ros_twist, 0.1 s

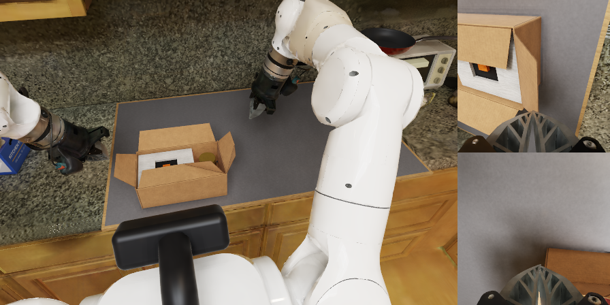R 535 -222 233, 15 28 -95, -99 2 -15, 0. L 449 169 226, 36 -37 -86, 1 92 -39, 0. Camera -118 -31 735, 71 -14 -69, -19 -98 0

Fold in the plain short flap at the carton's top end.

right_twist: {linear: {x: 0.000, y: 0.000, z: 0.000}, angular: {x: 0.00, y: 0.00, z: 0.00}}
right_gripper: {position: 0.000}
left_twist: {linear: {x: 0.016, y: 0.000, z: -0.101}, angular: {x: 0.00, y: -0.05, z: 0.00}}
left_gripper: {position: 0.000}
